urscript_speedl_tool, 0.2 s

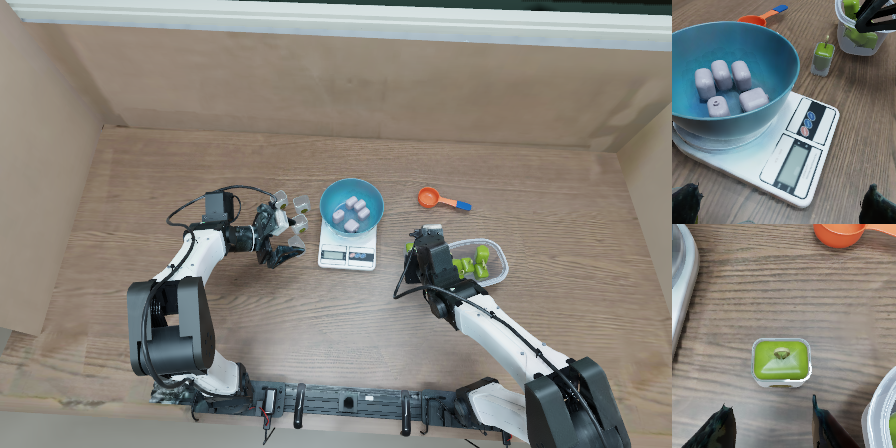R 199 819 338, -3 72 69, 100 -1 5, 32. L -101 777 367, 87 43 24, 30 -6 -95, 72. Camera 928, 0 89 46, 100 0 0

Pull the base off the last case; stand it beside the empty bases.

speedl(in_tool([-0.002, -0.005, 0.000, 0.00, 0.00, 0.00]), a=5) # right
rq_move(163) # right
speedl(in_tool([-0.025, 0.002, -0.042, -0.10, 0.27, 0.24]), a=5) # left
rq_move(43) # left
